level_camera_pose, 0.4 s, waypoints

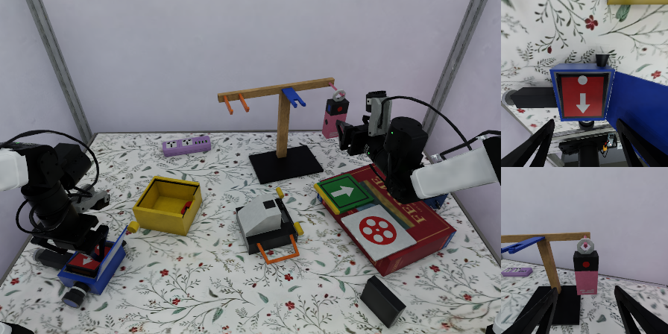R 250 441 682, -28 0 96, 96 1 28, 73. L -359 561 386, 2 100 -3, 97 -3 -23, 85. Camera 647, -1 65 76, 100 1 0
R563610421472500596596501528073 L410640347502600497597497477085

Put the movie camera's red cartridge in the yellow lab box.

R563610421472500596596501528074 L409637345501600499597499478086
